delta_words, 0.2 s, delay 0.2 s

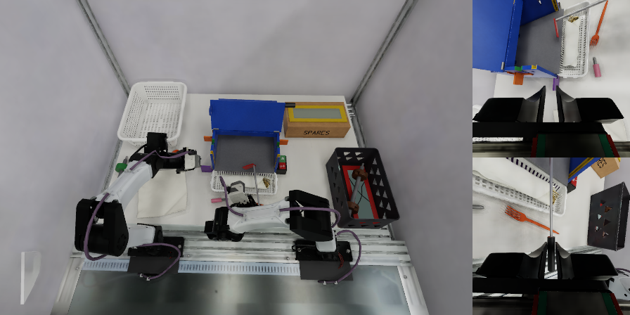R 76 871 292, 37 57 73, 82 -58 4, 17. L -148 823 465, 84 48 25, 4 41 -91, 20. Camera 960, 0 86 51, 100 0 0

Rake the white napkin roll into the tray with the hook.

R right 15 up 23 near 11 cw 2 tipleft 3 close 17 L right 1 near 1 tipnear 2 ccw 7 tipright 1 open 5
